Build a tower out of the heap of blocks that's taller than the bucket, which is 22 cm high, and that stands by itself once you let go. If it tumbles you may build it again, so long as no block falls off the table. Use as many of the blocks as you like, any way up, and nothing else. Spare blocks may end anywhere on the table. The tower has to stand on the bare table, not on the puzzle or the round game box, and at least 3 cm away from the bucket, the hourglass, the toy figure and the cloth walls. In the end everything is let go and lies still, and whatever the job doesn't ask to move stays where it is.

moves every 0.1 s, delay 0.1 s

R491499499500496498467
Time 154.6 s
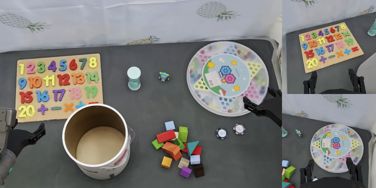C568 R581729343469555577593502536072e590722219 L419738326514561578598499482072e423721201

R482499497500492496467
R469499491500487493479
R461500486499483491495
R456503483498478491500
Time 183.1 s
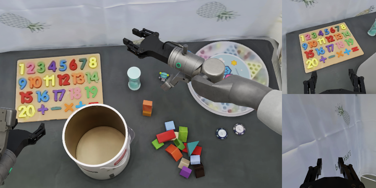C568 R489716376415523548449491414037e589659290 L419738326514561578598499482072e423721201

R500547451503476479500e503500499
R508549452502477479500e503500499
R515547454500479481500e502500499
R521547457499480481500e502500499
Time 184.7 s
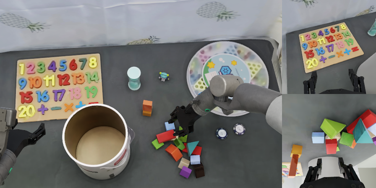C568 R524768328453586482532498405037e591659289 L419738326514561578598499482072e423721201

hold
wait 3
R498506498
R495512496
R492517494
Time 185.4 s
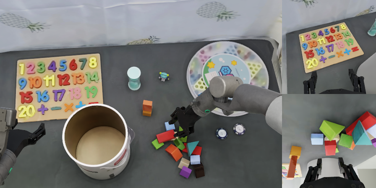C568 R523770328453587482532498405037e590661289 L419738326514561578598499482072e423721201

R491518495
R492516496e496517499
R495511497e499513498
R495508497
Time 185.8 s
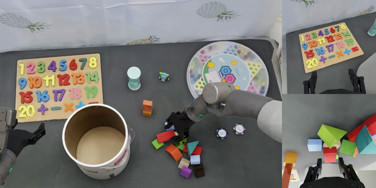C568 R521776326454587482533498406037e588665289 L419738326514561578598499482072e423721201

R496508499
R495508498
R495507498
R495507499
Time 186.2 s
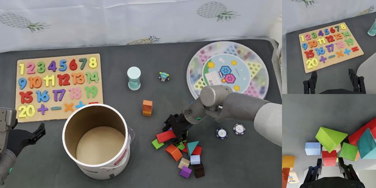C568 R519778325454587482532498405037e587667289 L419738326514561578598499482072e423721201

R496506499
R497505499
R497504499
R498502500500500501480
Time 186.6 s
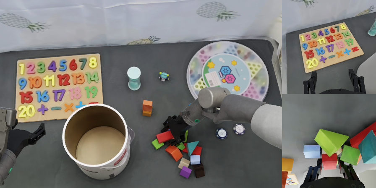C568 R519780325454587482532498405037e586669289 L419738326514561578598499482072e423721201

R499501500500500501480
R499501500500500500487
R500501500500500500490
R500501500500500500490
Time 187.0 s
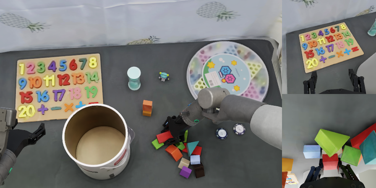C568 R518780325453586482532498405028e586668289 L419738326514561578598499482072e423721201

R500501500500500500490
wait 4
R500494500
R500487500
R500474501
R500466502
R499462503
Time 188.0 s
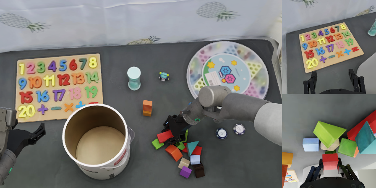C568 R518775324454587482533497405028e588665289 L419738326514561578598499482072e423721201

R498463502
R499471502
R499479502
R499489501
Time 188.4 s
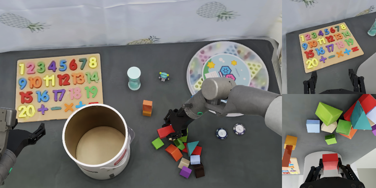C568 R518762325453587482533498405028e592657289 L419738326514561578598499482072e423721201

R499495501
R500497500
R500497500
R500497501
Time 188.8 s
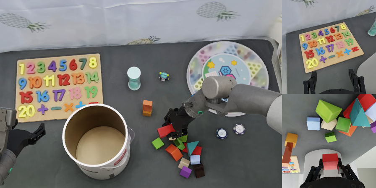C568 R518761325453587482533498406028e593656289 L419738326514561578598499482072e423721201

R499498501
hold
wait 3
R498499501500501501490e501500500
R493496504500503503490e500501500
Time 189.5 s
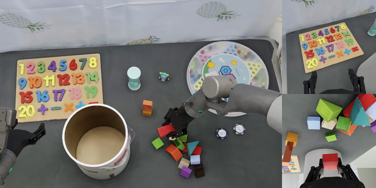C568 R518761325453586482532498405028e593656289 L419738326514561578598499482072e423721201

R485493510501505505490e500503500
R478490515501508508490e499505500
R472486519501511511490e499506500
R469482524501513513490e498507500
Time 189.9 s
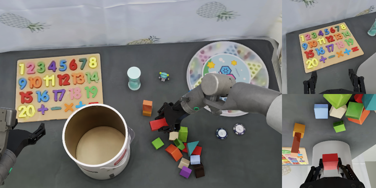C568 R509756331441580489520502402028e593658289 L419738326514561578598499482072e423721201

R466477530501516514490e498509500
R466474536500519516490e497510500
R468469540499521518490e497511500
R474467546499523518490e497512500
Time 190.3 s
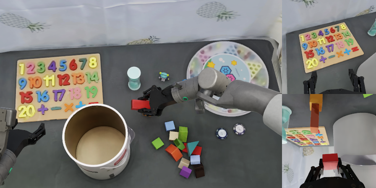C568 R494744346423564508492503400028e592661289 L419738326514561578598499482072e423721201

R480465551497525519490e497513500
R488465554495527519490e496514499
R498467557494529519490e497514499
R508471556491531520490e497514498
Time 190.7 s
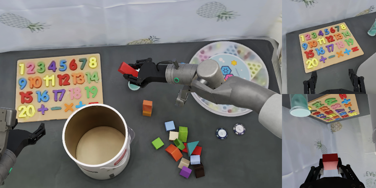C568 R488728369417542538454488412028e591666288 L419738326514561578598499482072e423721201

R518478555488532520490e497515498
R527486552486532519490e497516498
R536496547484532519490e497516497
R542507540481531519490e497516497
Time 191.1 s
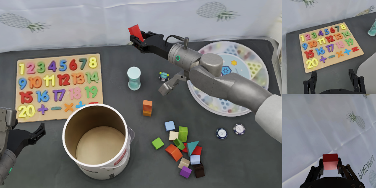C568 R499720392433532567427454449028e590672287 L419738326514561578598499482072e423721201

R545517531478531519490e497517496
R544526521475530519490e497517496
R541536510473527519490e497516495
R536542500472525520490e497516495
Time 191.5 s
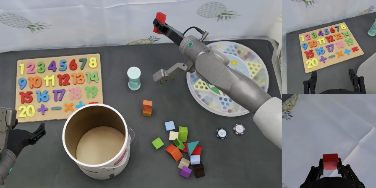C568 R515727402454542578431428498028e589677286 L419738326514561578598499482072e423721201

R530545490471523520490e497516494
R521546480470520520490e497516494
R513544473470517521490e497515494
R504540468470515521490e497515494
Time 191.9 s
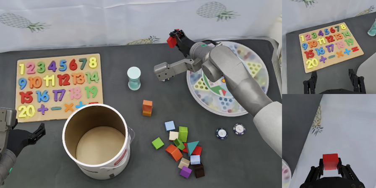C568 R527747396462566564466425557028e588684283 L419738326514561578598499482072e423721201

R498534465471513521490e497514494
R491526464473510522490e497514494
R488520464474508522490e497513494
R484513466476507522490e497512494
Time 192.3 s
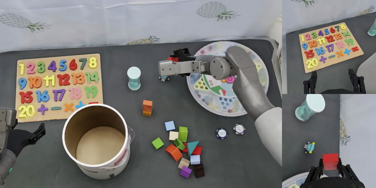C568 R524758381447575540497451587028e587689281 L419738326514561578598499482072e423721201

R483506469479505521490e498511494
R484501471481504520490e499510494
R486496475484503519490e499510494
R488494479486502517490e499509494
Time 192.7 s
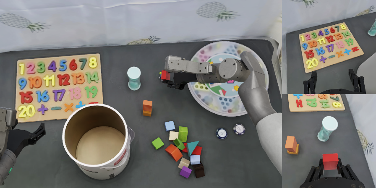C568 R517757368428565523513479597028e587693279 L419738326514561578598499482072e423721201

R490493483488502515490e498507495
R492492486491502513490e499506496
R494494489493501511490e499505496
R497497491494500507490e498503498
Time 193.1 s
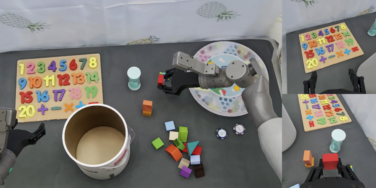C568 R513753363416552516517496598028e586695277 L419738326514561578598499482072e423721201

R498499495496500504490e499502499
R498501497e500502499
R500502498
R500502499
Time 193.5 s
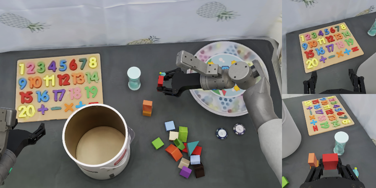C568 R513752362415550515517500599028e586696277 L419738326514561578598499482072e423721201

R500502499
R499502499
hold
hold
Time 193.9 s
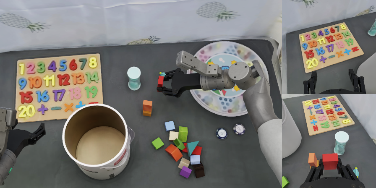C568 R513752362415550515517500599028e586696277 L419738326514561578598499482072e423721201

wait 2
R493500492
R486500485
R483501481
R485502483
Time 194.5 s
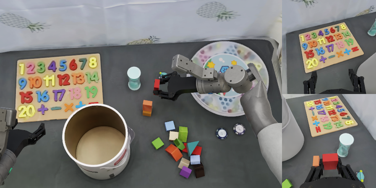C568 R508753357415550515517500599028e589698274 L419738326514561578598499482072e423721201

R488501486
R491501489
R495500494
R496502495
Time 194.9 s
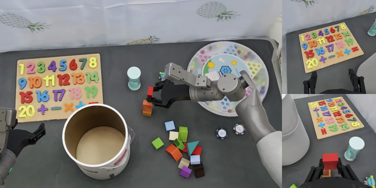C568 R504753352415550514517501599028e591701271 L419738326514561578598499482072e423721201

R496503496
R496504495
R497503496
R498504497
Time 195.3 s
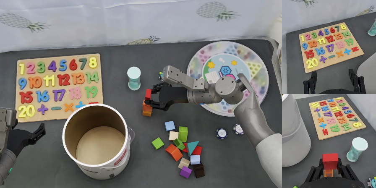C568 R503754351415550514517501599028e591702270 L419738326514561578598499482072e423721201

R499506498
R499506498500500500504
R499505499
R500503499500500500514
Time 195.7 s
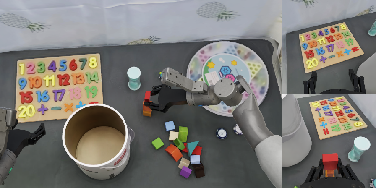C568 R502755350415550514517501599028e591702269 L419738326514561578598499482072e423721201

R500502499
R500502500500500500513
R500502500500501500505
hold
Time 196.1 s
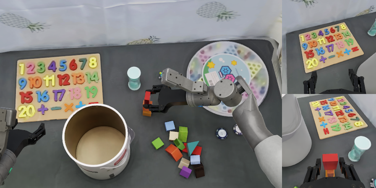C568 R502756350415550515517500598043e590702269 L419738326514561578598499482072e423721201

hold
hold
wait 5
R505497499500500500507
R510494498500500500507
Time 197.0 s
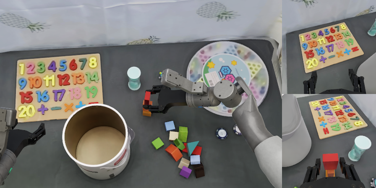C568 R503756350415550515518501598046e592702269 L419738326514561578598499482072e423721201

R514492497
R514491497
R515490497500498500500
R516489496500497499500
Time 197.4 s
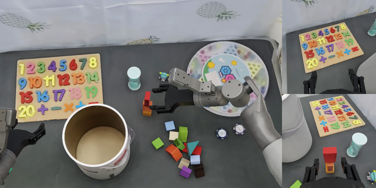C568 R509753348415550514517501599050e596701268 L419738326514561578598499482072e423721201

R519494487503489495500
R521498477505481492500
R522505471505478490500
R522508469505477489500
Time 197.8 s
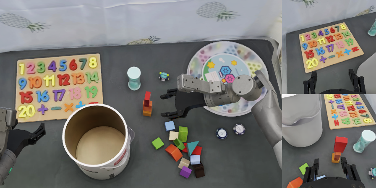C568 R517752339418558497493495600050e600697269 L419738326514561578598499482072e423721201

R520510468505476489500
R519510468505476489500e507480511
R518511468505475489496e508478511
R520511467506474488500
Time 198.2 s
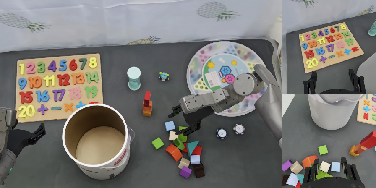C568 R525756327431569477461492592049e602692272 L419738326514561578598499482072e423721201

R518511467506475489495
R517512466505475489500
R515514466505475489500e504481509
R516515467505475489500
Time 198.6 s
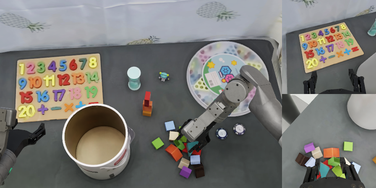C568 R532762313455581462429494571045e604686274 L419738326514561578598499482072e423721201

R512513475504480491500
R506511482503486494500
R502509489502491496500e497488509
R499508492501494497500e496486510
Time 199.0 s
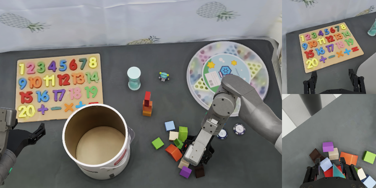C568 R536768302475587457413499550044e604682277 L419738326514561578598499482072e423721201

R502503498501496498500
hold
hold
hold
